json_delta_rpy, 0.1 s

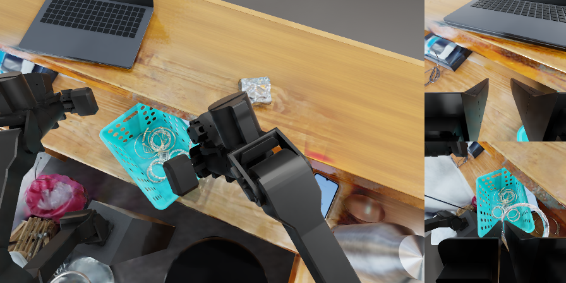R 245 94 288, 10 64 -76, 79 -51 -33, 2. L 283 473 221, 69 39 -61, 50 -87 2, 31. Camera 115 3 779, 32 13 -94, 38 -93 0

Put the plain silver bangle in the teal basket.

{"right": {"position": {"x": 2.5, "y": 21.2, "z": -25.1}, "rotation": {"roll": -0.9, "pitch": 0.3, "yaw": 1.8}, "grip": 0.00}}
